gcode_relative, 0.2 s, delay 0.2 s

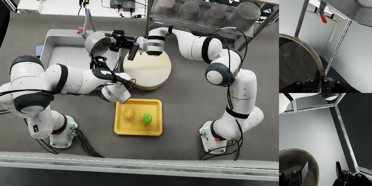R 419 210 434, -16 91 38, 30 -32 90, 60. L 380 309 321, 74 66 13, -57 72 -39, 8. Camera -190 7 1220, 35 0 -94, 4 -100 1

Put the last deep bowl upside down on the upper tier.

T1 G91 G1 X0.1 Y-0.5 Z-0.4 A0.0 B0.0 C0.0 S60.2
T2 G91 G1 X-0.1 Y-0.1 Z-0.6 A0.0 B0.0 C0.0 S0.1
